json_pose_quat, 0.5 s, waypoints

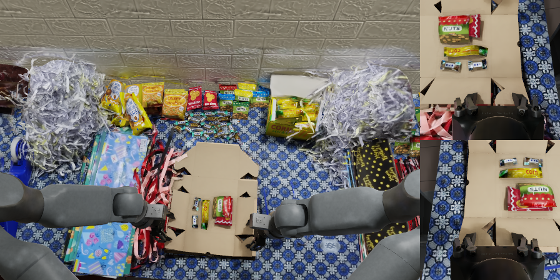R 271 -111 63, 4 34 -94, 99 -11 1, 68. L 299 142 67, -4 -34 -94, -99 13 0, 68. Camera 59 -3 1262, 43 1 -90, -2 -100 -2
{"right": {"position": [0.271, -0.111, 0.063], "rotation": [0.114, -0.733, -0.658, -0.133], "gripper": 0.068}, "left": {"position": [0.299, 0.142, 0.067], "rotation": [0.130, 0.650, -0.740, 0.117], "gripper": 0.068}}

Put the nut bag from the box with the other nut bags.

{"right": {"position": [0.275, -0.122, 0.062], "rotation": [0.114, -0.736, -0.655, -0.128], "gripper": 0.069}, "left": {"position": [0.312, 0.155, 0.081], "rotation": [0.129, 0.655, -0.735, 0.116], "gripper": 0.069}}
